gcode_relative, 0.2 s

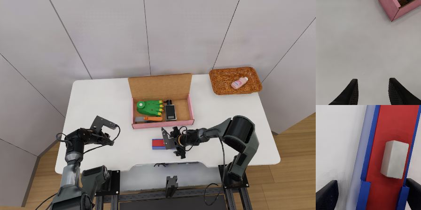R 168 -51 33, 18 31 -93, 95 20 25, 78. L 184 289 170, 36 -18 -92, -45 -89 0, 35. Camera -147 23 1051, 48 0 -88, -4 -100 -2

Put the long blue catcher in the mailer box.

T1 G91 G1 X-0.1 Y4.6 Z1.3 A-2.5 B2.1 C-2.4 S78.2
T2 G91 G1 X0.5 Y8.1 Z1.8 A0.0 B-0.2 C1.8 S36.1
